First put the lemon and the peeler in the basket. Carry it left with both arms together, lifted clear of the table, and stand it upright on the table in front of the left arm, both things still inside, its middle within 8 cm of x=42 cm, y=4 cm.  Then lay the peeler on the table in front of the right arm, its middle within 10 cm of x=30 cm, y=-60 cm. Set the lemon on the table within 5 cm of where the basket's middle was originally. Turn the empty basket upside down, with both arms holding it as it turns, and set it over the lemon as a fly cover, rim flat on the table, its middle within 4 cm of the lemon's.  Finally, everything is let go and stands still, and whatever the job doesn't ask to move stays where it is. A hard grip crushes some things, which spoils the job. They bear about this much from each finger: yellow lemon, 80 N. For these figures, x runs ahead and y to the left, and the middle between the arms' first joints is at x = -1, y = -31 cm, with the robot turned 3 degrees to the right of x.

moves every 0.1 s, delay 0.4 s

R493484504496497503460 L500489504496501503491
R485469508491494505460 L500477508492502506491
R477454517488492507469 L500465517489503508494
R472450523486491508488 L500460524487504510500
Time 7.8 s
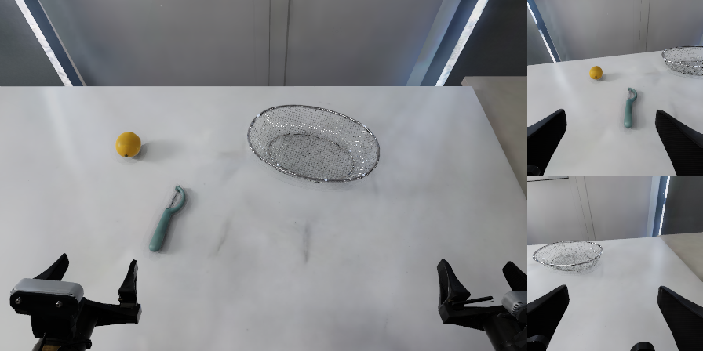C555 R580636302497524597600508501100 L436637304502529596599511495100

R472458527487493507500 L499467528487504509500
R472468527488494505500 L499475528488504508500
R475475526489496503500 L498481526490504507500
R475479526490497501500 L498484527490504506500
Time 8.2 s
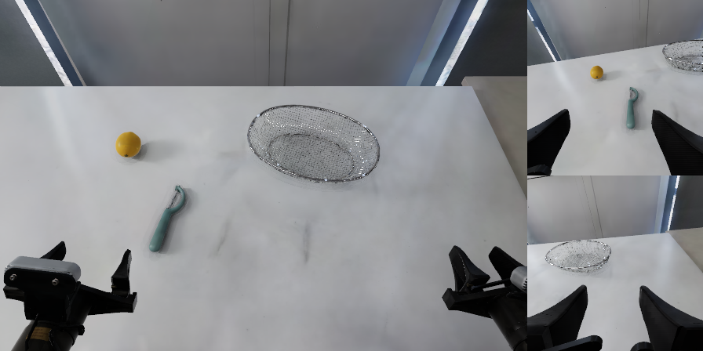C555 R577628305491531595599513505058 L436631306501536593599515493091

R475480528491498500500 L497485529491504504500
R473482528492498500500 L498486530491503503500
R471485528492498500500 L497489531492503503500
R469487528493498500500 L496491532492503503500
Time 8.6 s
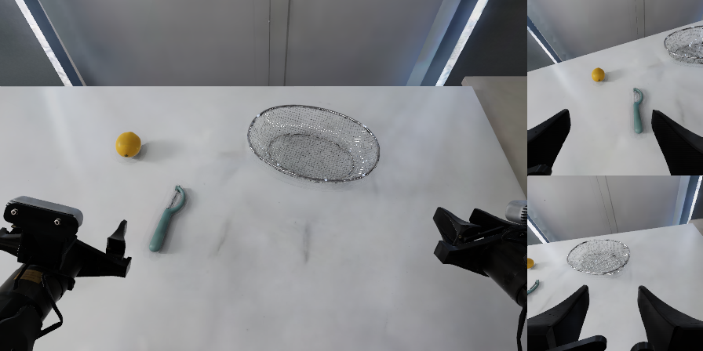C555 R566614314480543588597523511055 L435620316501550587595526484091

R469489528493498500500 L495492533492504504500
R467492528494499500500 L495495533492504504500
R466494527494499499500 L495497534492504502500
R465496526494499499500 L495499533493503502500
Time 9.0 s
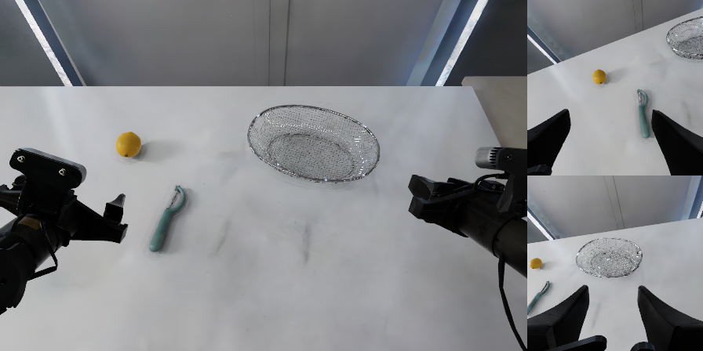C555 R557608323477551583596527511055 L434616326502558581593528478091

R465499524495499499500 L495503533492504502500
R463501523496499499500 L495503532493504502500
R464503522496500498500 L493506531493504502500
R463506520496500498500 L493508531493503501500
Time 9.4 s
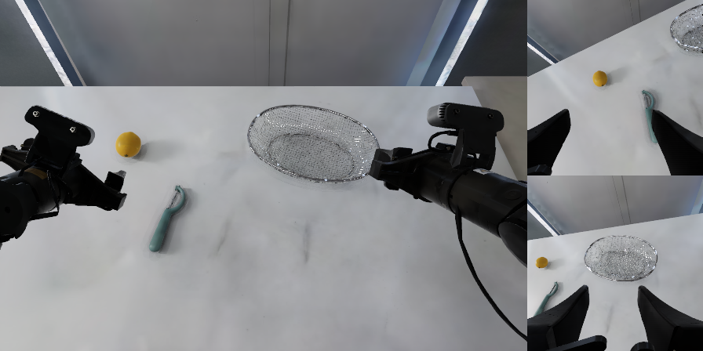C555 R547606331475557578595528510055 L433615336502565576591531471091

R462507519496500498500 L494510531493503501500
R463508518496500498500 L494511530493503501500
R462510516497500498500 L493513529494504501500
R462512514497500498500 L492514528494504501500
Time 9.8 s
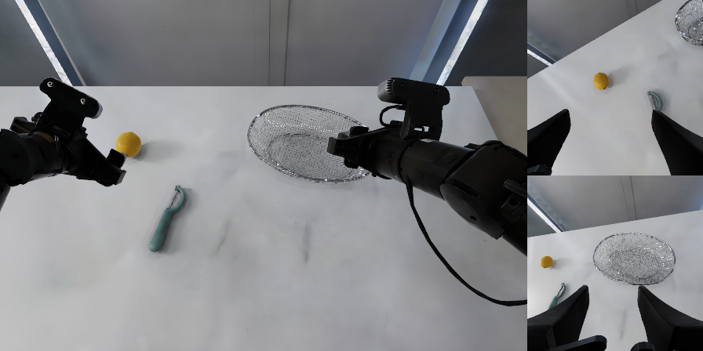C555 R533607340474562574595529509055 L431617348503572569587532463091

R462512513497500498500 L492515528494504501500
R462514512498501498500 L493516527494504500500
R462515510498501497500 L493518526494503500500
R463516509499501497500 L493518525494503500500
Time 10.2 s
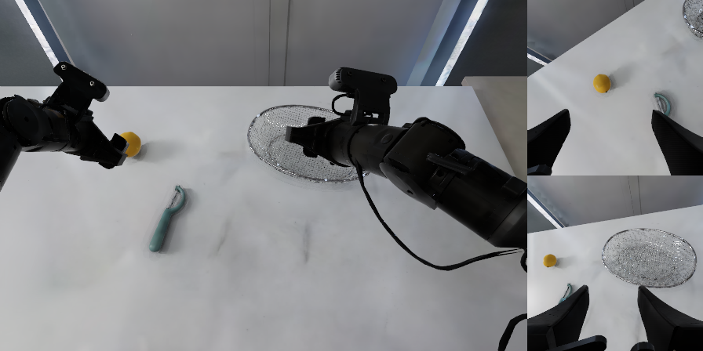C555 R520610345474566570595529508055 L428621358504577563585531457091

R463517507499501497500 L493520524494503500500
R463518506499501498500 L493521523494504500500
R464519505499501498500 L492522522494504500500
R465520503 L494518517495503499500
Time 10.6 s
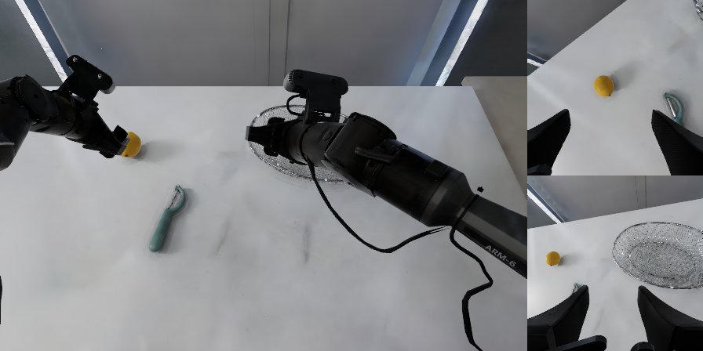C555 R507615349475569568596528507055 L426627367505582558582530451091

R465522501499501497500 L496513513497502499500
R466521500 L498509509498501498500
R466523498 L498507508498501498500
R467523497 L498506507
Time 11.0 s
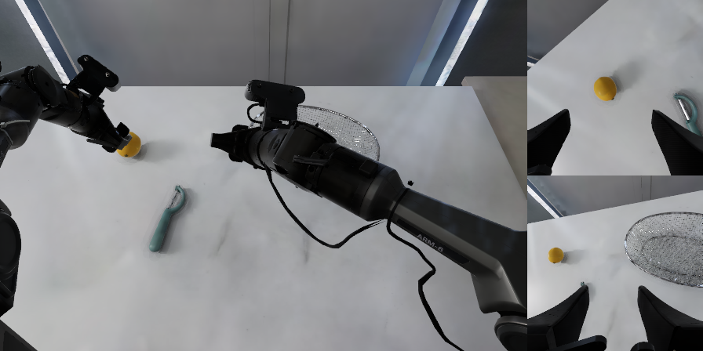C555 R494622350476571566596528505055 L423635374506585552579527445091

R468523497501501498500 L498506506498500499500
R468524495 L498506506
R469525493501502498500 L499506506498501499500
R470525492 L498506505
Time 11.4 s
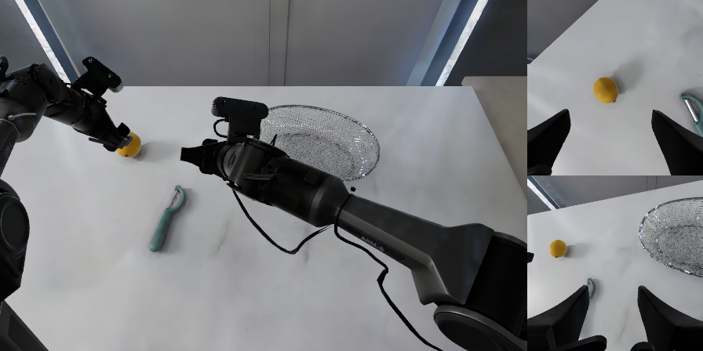C555 R482630350477572565596526505055 L422639377507587549578526442091

R473524492 L498508506
R475524492 L497509506498501499500
R477523491 L496514510497502499500
R479522491502502498500 L494518512496502499500
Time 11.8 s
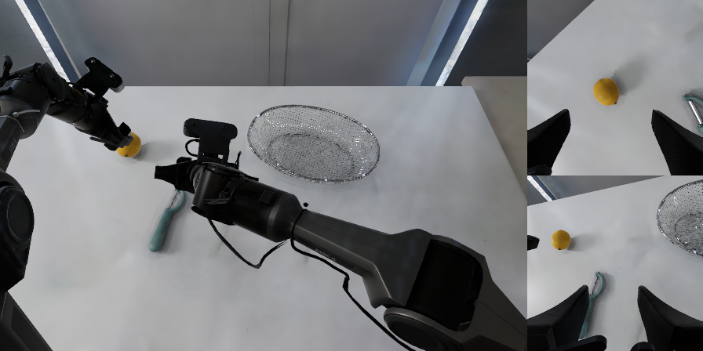C555 R471639347478573565597526504055 L422641379508588548577525442091

R478524489502502498500 L494523513495503499500
R477527487502502498500 L493527513495503499500
R478528486502501498500 L493527513495504499500
R483521489 L495521510496503499500
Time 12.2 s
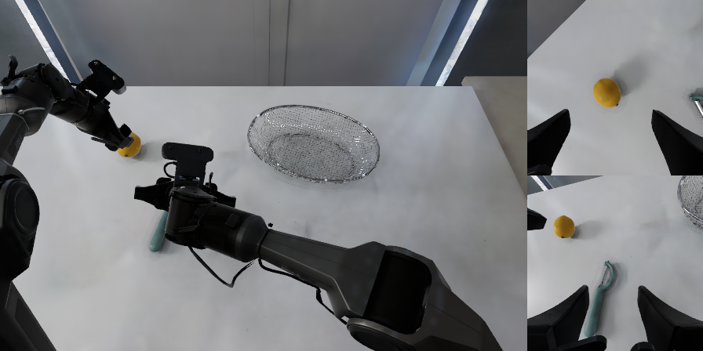C555 R462648343479573565597525503055 L421645382508589545576524439091

R487517490 L497517508497502498500
R490513492503501499500 L498515506498502498500
R492512494503502499500 L497513506498501498500
R493511494503502499500 L497512505
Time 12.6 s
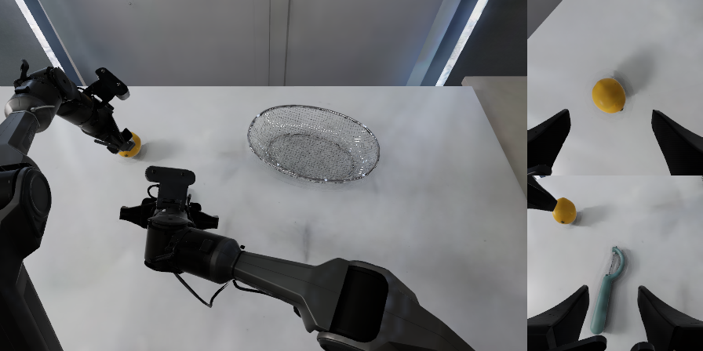C555 R454658339480573565597524502055 L418654386510591540573521435091

R495509495 L498509504498501498500
R496506496 L499507503
R497504498 L499506503
R497503498 L499505502499500498500
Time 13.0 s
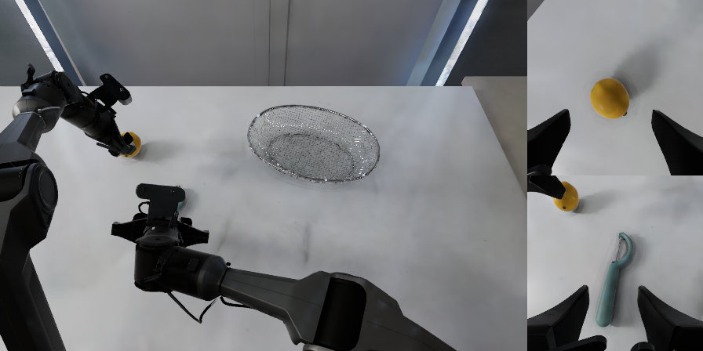C555 R450664335480573566597525502055 L417659388511592537571519432091

R498503498 L499505502
R497504498 L499505502499500498500
R498502499 L500503502
L500501501
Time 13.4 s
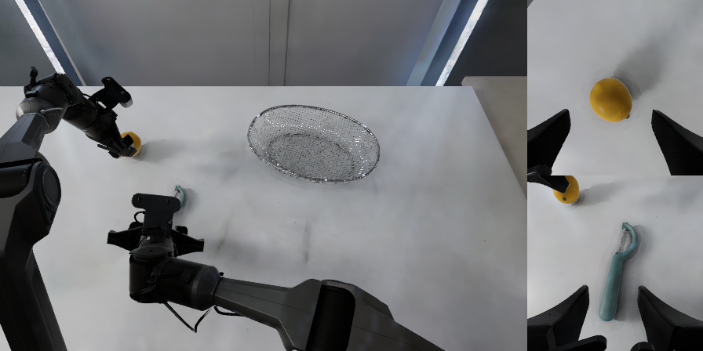C555 R447667333481572566597525502055 L417662389511593536571518431091

R501498501 L501500501
R502497502
R502497502
R502497502
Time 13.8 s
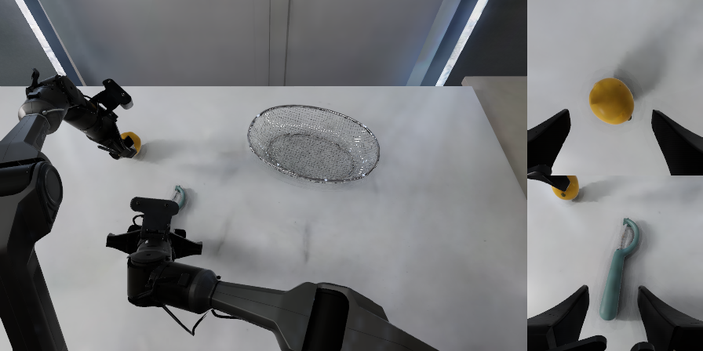C555 R447669333481572566597524501055 L416664389512593535570517431091

R502497502
R502497502
R502497502
R502497502
R502497502
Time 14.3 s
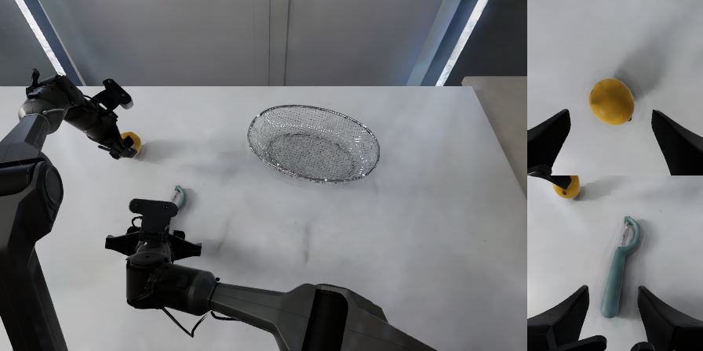C555 R446669332481572566597524502055 L416664390512593535570517431091

R501497501
R501498501
R501498501
R501498501
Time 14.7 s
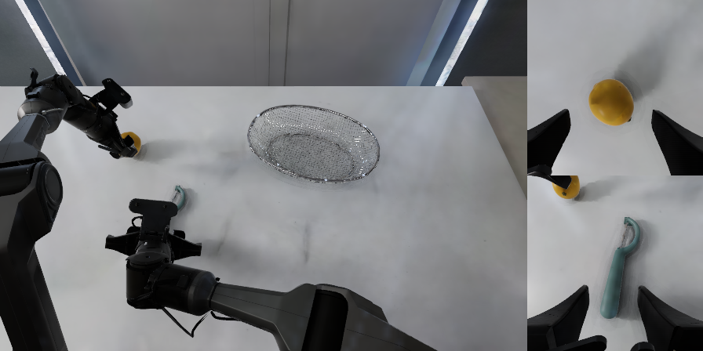C555 R446669332481572567597524502055 L417664390513593535571516431091

R501498501
R501498501
R501498501
R501498501
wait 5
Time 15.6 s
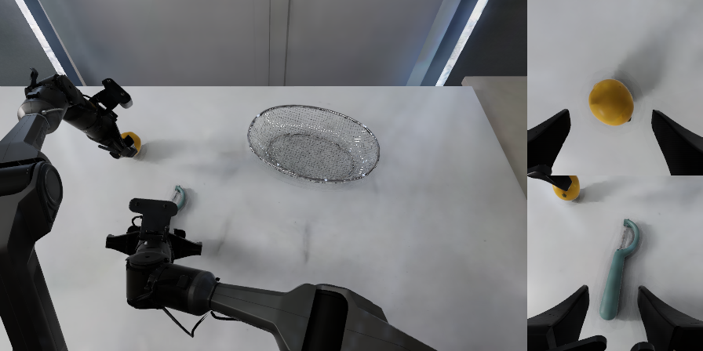C555 R447669333481572567597524502055 L417664390513593535571516431091

R499502502 L500504502
R498505505 L501509504
R497509509 L502515506
R497512511 L502518508
R499513513 L503517510
R501512513 L504514510
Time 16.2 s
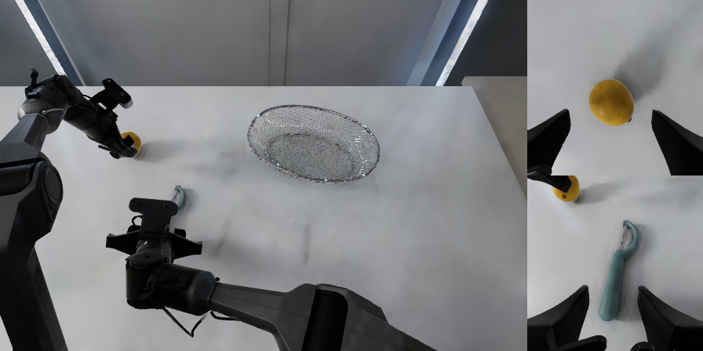C555 R446669333482571568597524502055 L416665390513593534571515431091

R502510512 L504510509
R502508510 L504508508
R502507509 L504507508
R502507509499500500500 L504507508
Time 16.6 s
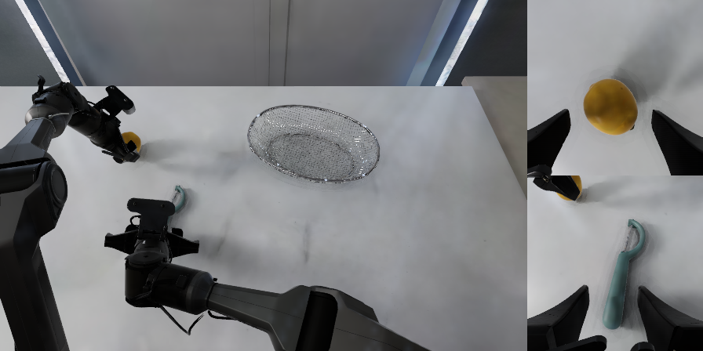C555 R445671335481571568597524503055 L416671391513594533571514431091

R502508509 L504507508
R502507508 L504505507
R501505506 L504502505
R501503505 L504500504
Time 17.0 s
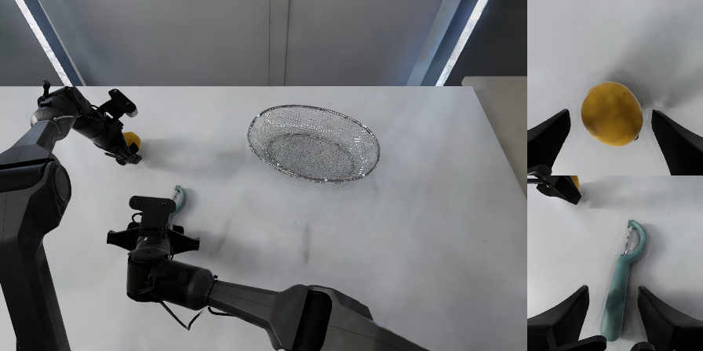C555 R444673337481571568597524502055 L416674392513593533572514432091

R502502504 L504499504
R503503504 L504499504
R503503503 L504499504
R503503504 L504499503
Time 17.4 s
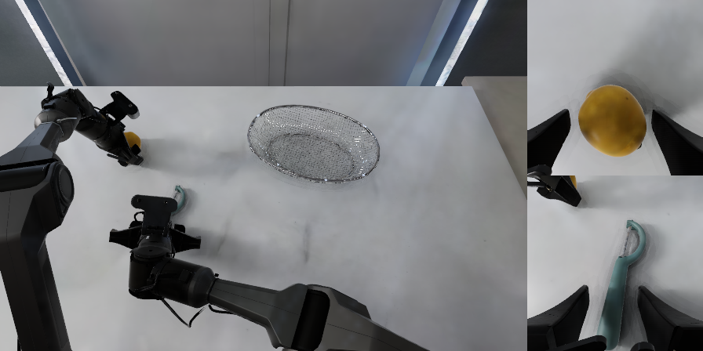C555 R445675338481571568597524502055 L416676393513593533572514432091

R503503504 L503499503
R503503504 L503499503
R503503504 L503499503
R503503504 L504499503
R503503504 L503499503
R503503504 L503499503
R503503504 L503499502
R503503503 L502499502
R503503504 L502499502
R503503504 L502499502
